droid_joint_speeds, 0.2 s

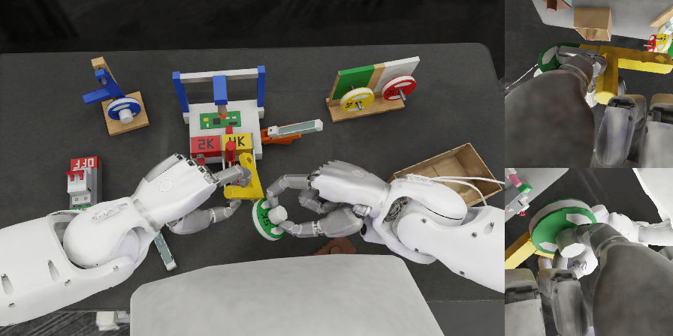R joints 76 -63 -21 110 -71 -14 22, 333 -18 203, -28 85 -46, -92 -38 -14, 23, tips -38 -78 198, -37 -108 196, -16 -72 106, 1 -77 95, 21 -84 84. L joints 70 -61 -19 114 -106 -36 -4, 372 43 196, 22 -69 -69, 79 -28 54, 17, tips -42 82 195, -41 109 195, -17 71 106, 1 78 96, 18 81 87. Camera 158 26 840, 37 0 -93, -1 -100 0

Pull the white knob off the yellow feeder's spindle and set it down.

[0.02, -0.04, 0.01, 0.02, 0.01, 0.03, 0.01, 0.90, 0.000, 0.000, 0.000, 0.000, 0.000, 0.000, 0.000, 0.000, 0.000, 0.000, 0.000, 0.000, 0.000, 0.000, 0.000, 0.00, 0.00, 0.00, 0.00, 0.00, 0.00, 0.00, 1.00, 0.000, 0.000, 0.000, 0.000, 0.000, 0.000, 0.000, 0.000, 0.000, 0.000, 0.000, 0.000, 0.000, 0.000, 0.000]
